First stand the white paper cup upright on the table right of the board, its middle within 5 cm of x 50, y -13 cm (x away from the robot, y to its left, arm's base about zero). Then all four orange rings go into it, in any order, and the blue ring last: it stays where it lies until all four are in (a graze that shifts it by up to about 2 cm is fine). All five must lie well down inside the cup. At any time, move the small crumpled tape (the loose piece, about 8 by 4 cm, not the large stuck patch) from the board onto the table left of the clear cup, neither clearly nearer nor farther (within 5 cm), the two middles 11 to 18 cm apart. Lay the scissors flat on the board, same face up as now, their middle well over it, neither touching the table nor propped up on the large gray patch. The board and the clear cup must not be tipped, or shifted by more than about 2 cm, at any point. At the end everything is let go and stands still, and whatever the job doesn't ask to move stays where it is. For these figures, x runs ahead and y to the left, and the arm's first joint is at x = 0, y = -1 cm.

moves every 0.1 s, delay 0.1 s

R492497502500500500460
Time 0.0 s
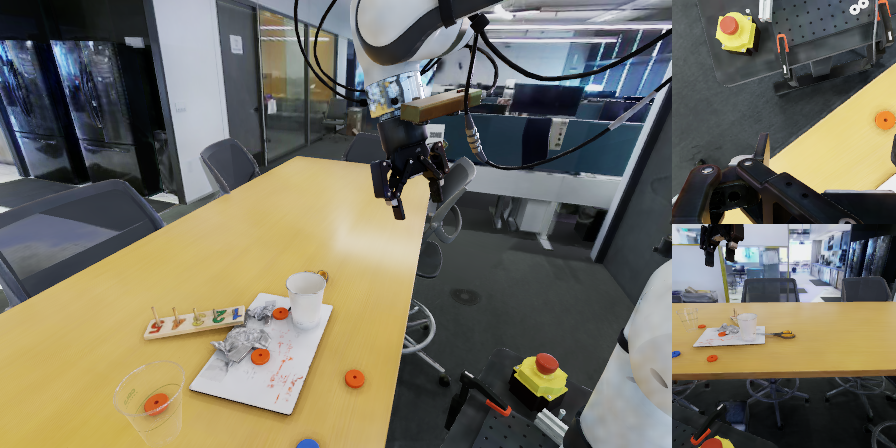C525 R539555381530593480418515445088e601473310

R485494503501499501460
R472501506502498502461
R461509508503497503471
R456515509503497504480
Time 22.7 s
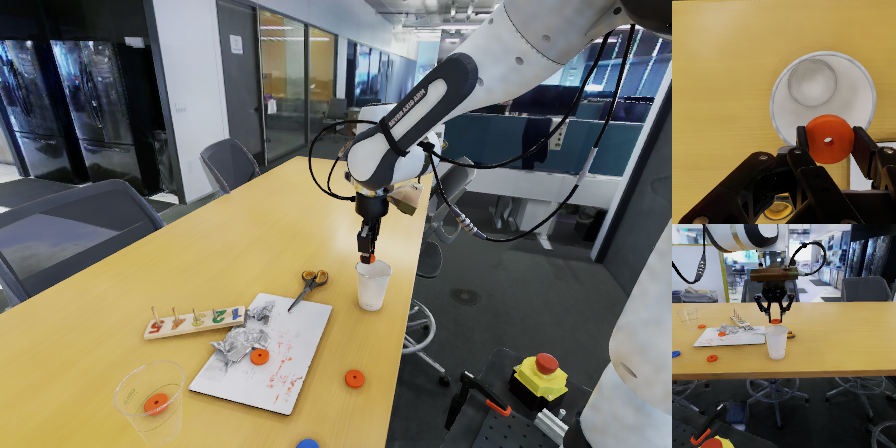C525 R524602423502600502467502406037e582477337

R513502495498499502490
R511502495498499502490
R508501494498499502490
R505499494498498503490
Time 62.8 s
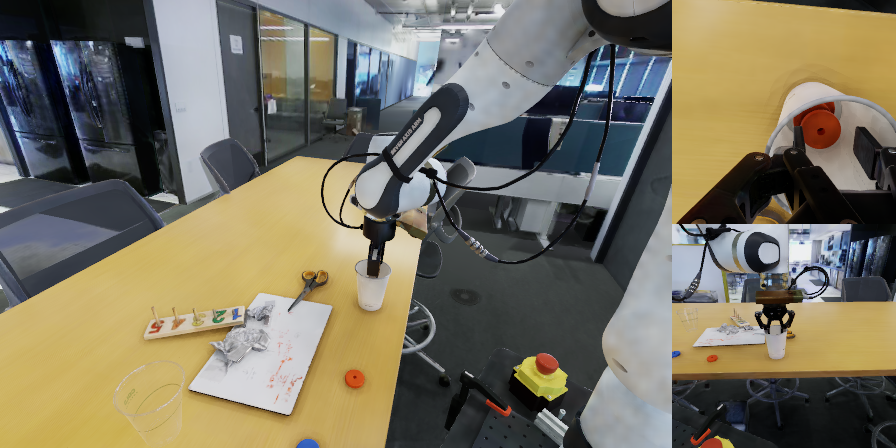C525 R528616421499600499477499403041e580479343

R500502504
R500490503
R501479502
R501456500
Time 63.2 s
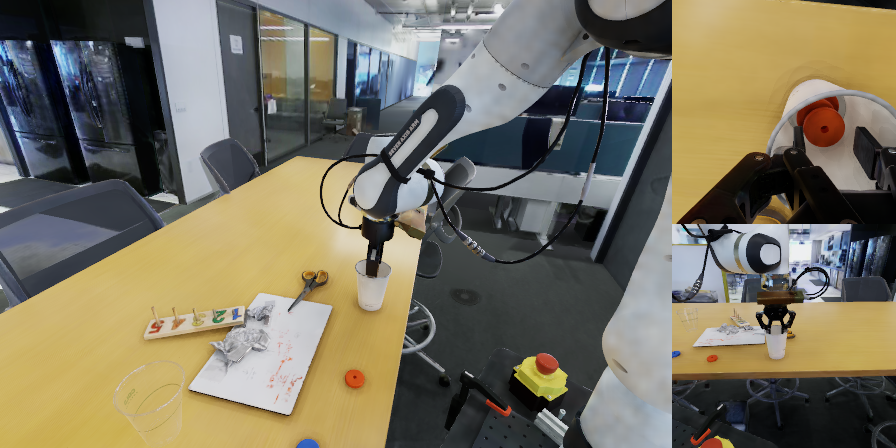C525 R527616422499600500478499402041e580479343

R502437497
R486430490500493499500
R470431484500487499500
R458454478499483499500
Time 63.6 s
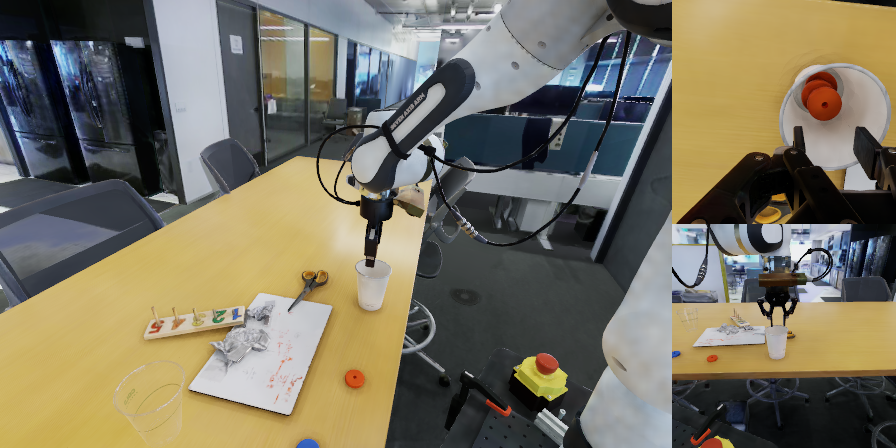C525 R524602424500600500480500402041e582477339

R453477476499482499500
R454495478498483499500
R468503484498487499500
R468509488498486498540
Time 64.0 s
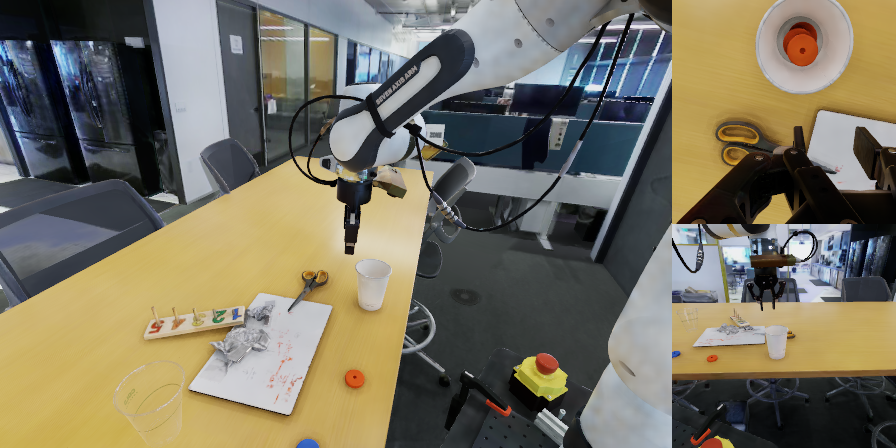C525 R510594418499600501496501400041e581476335

R466512490498485498540
R460514489499483498540
R466511490499486499534
R464514490499486499526
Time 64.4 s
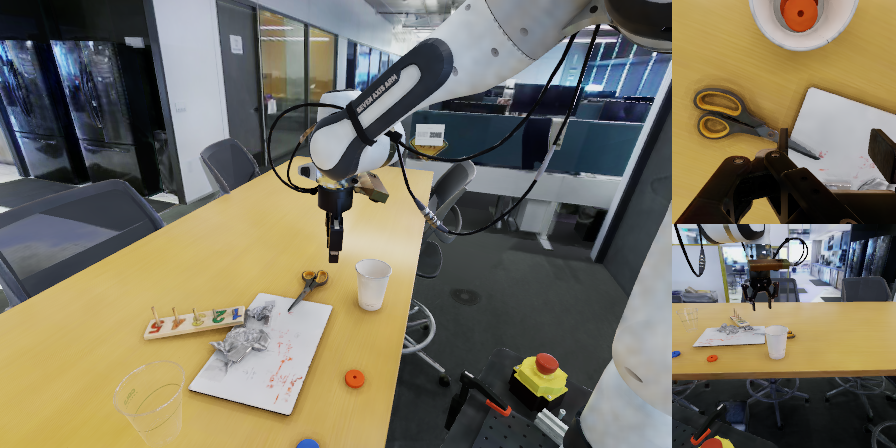C525 R500597415500600500509500400066e577478339

R463515491499485499517
R459518491500483499509
R465515492500486500500
R464518492500486500500
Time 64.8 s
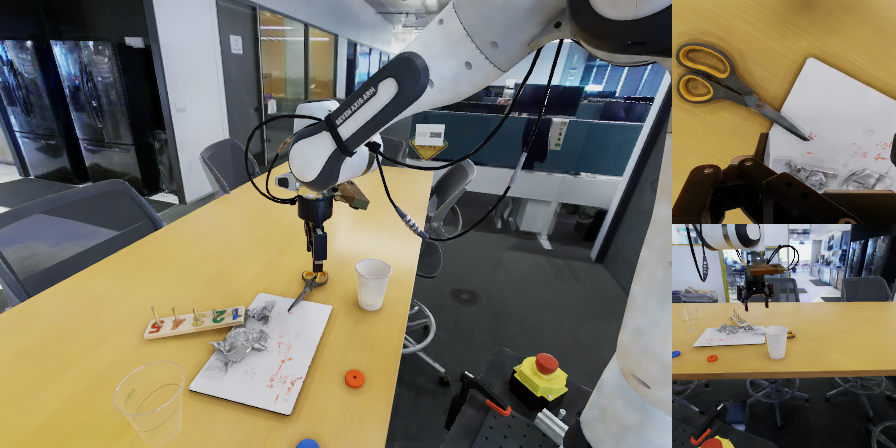C525 R491601412500600500521500402087e572481343

R463520492500485500500
R460523492500484500500
R466519493500487500500
R465521493500487500500
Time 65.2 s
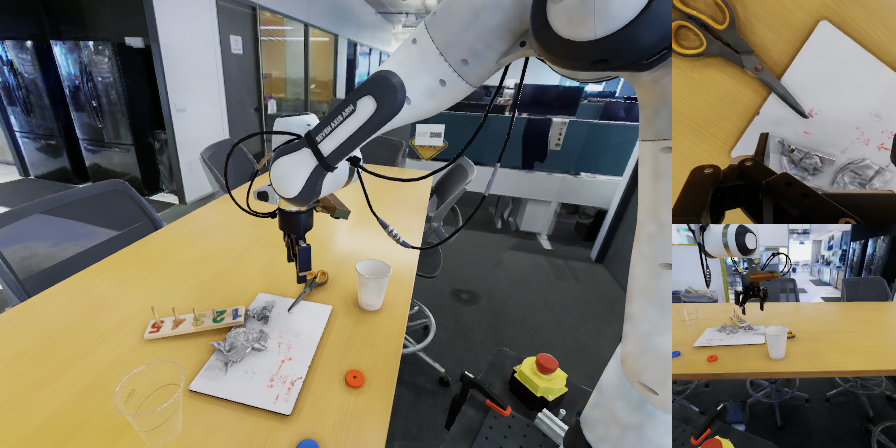C525 R480608409500600500536500407087e565486348

R465523493500486500500
R461526492500484500500
R467522493500487500500
R470525494500488500500
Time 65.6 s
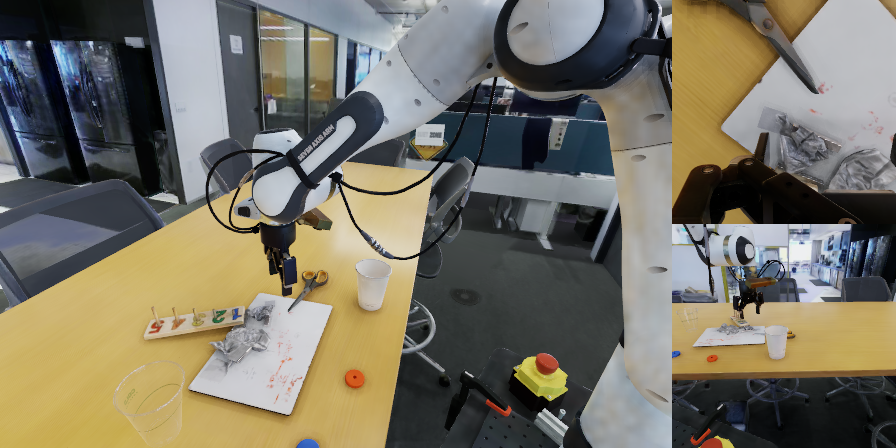C525 R471615407501600500547499412087e559491352

R474525495500490500500
R477525496501490500500
R480522496501491500500
R482519496500492500500
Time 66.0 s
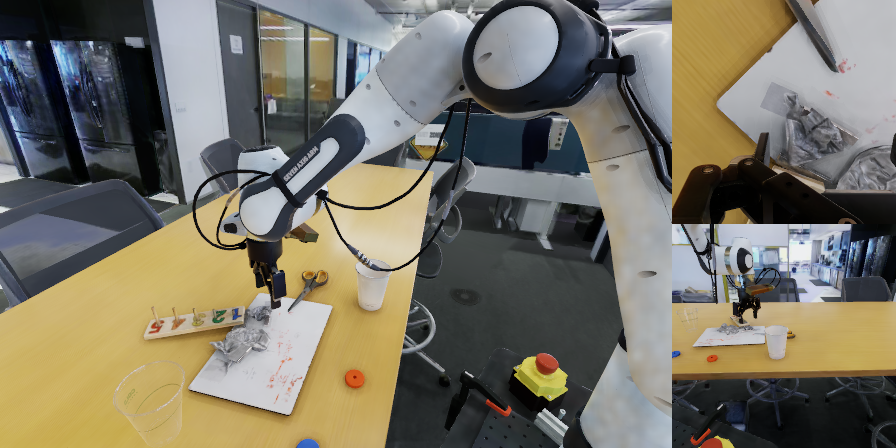C525 R465623406501600500555499417087e554497355

R487510497500494501500
R491508499500496501500
R494507499
R496507499
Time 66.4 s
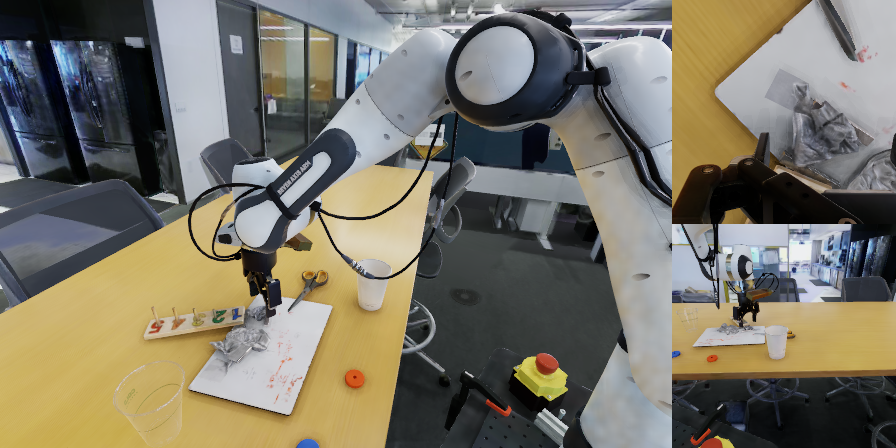C525 R462628405500600499558499419087e551501357

R496507499
R497508499
R497508499
R497507499
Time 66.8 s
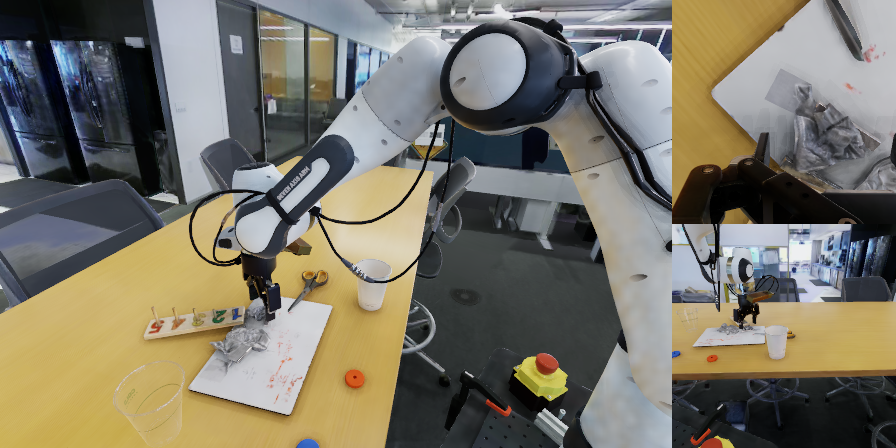C525 R461631405500600499559499419087e550502358

R498504499
R498501500
R498498500
R498497500
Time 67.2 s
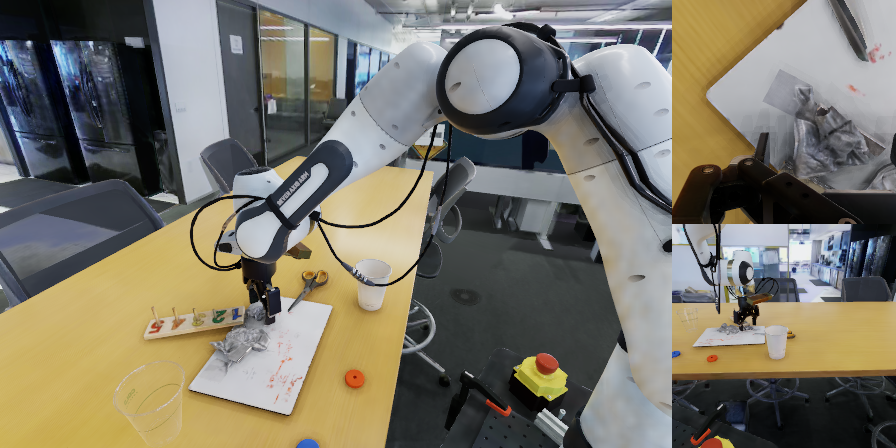C525 R461633405500600499559499419087e550503359

R498497500
R498497500
R499498499
R499498499
R499498499
R499498499
R499498499
R499498499
R499498499
hold
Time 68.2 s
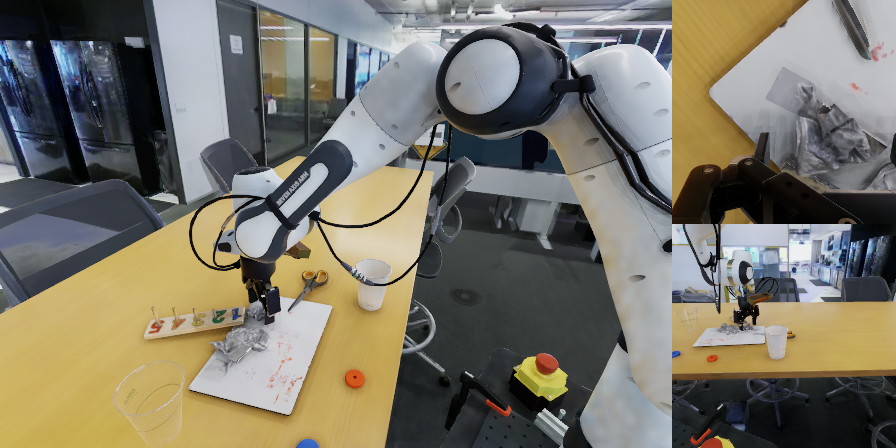C525 R461633405500600499560499420087e550503359

hold
R501499501
R502499501
R502499500
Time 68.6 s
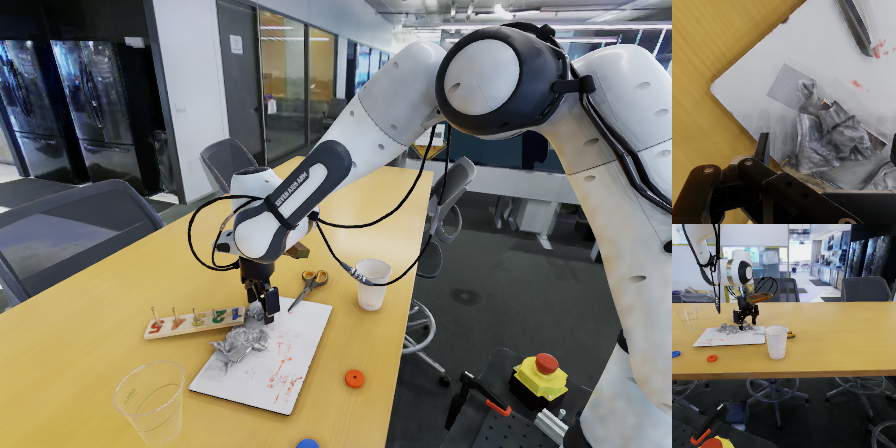C525 R460633405500600499560500420087e549503358

hold
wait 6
R501499499500500500460
R501499499500500500460
R501499499500500500460
